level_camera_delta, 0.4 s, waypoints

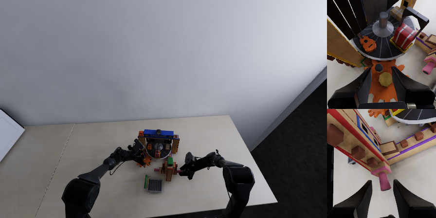R 138 911 323, -75 65 -9, 26 43 87, 36. L -114 868 415, 48 77 42, 67 -1 -74, 36. Camera 971, 2 72 69, 100 -2 0

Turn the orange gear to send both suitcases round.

R493508502501500499501 L506503509502500499499
